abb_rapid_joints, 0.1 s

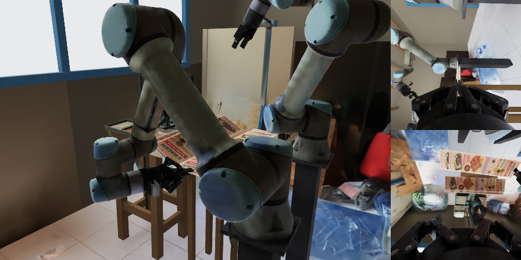R joints 44 -127 110 -95 -70 -42, 375 -341 394, 50 -1 -87, -1 100 -1, 88. L joints 85 -47 113 -66 -153 91, 317 149 -14, -52 -85 0, 0 0 -100, 3. Camera -206 924 421, 52 -81 -29, -84 -54 0
T_ROB_R: MoveAbsJ [43.7,-127.1,109.7,-95.2,-69.5,-41.7], vmax, fine, tool0;
T_ROB_R: g_MoveTo 87.6;
T_ROB_L: MoveAbsJ [85.2,-47.0,112.8,-65.6,-153.4,91.4], vmax, fine, tool0;
T_ROB_L: g_MoveTo 2.7;

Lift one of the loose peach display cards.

T_ROB_R: MoveAbsJ [45.2,-125.7,108.3,-93.7,-70.3,-37.8], vmax, fine, tool0;
T_ROB_R: g_MoveTo 47.2;
T_ROB_L: MoveAbsJ [85.2,-48.9,113.0,-63.8,-153.4,91.4], vmax, fine, tool0;
T_ROB_L: g_MoveTo 0.0;
